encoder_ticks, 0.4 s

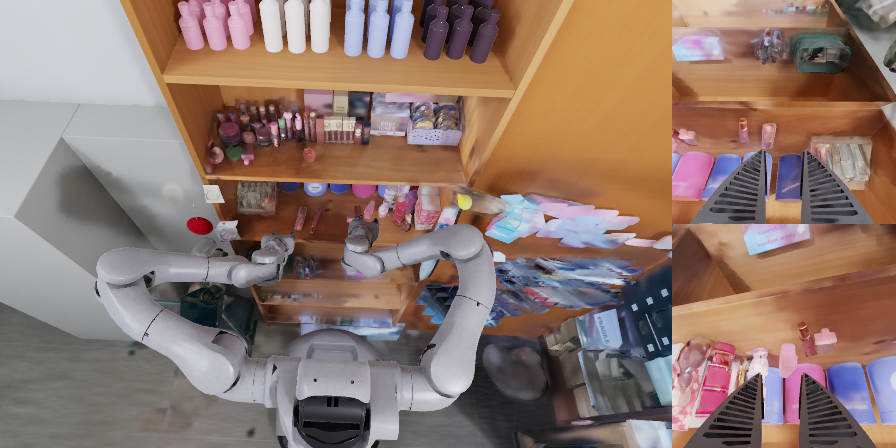R joints 35 -26 -134 -120 -48 -37 73, 627 -106 92, 76 -18 -62, 22 98 -1, 44. L joints -58 64 153 -146 61 12 -61, 527 194 123, 71 0 -70, 0 100 0, 43. Camera -119 4 1270, 52 1 -85, 4 -100 2
2443,1748,522,684,1504,1629,2873,44,1391,2774,3793,387,2739,2181,1357,43

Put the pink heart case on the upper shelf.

2451,1791,519,728,1555,1620,2853,45,1391,2774,3793,387,2739,2181,1357,45
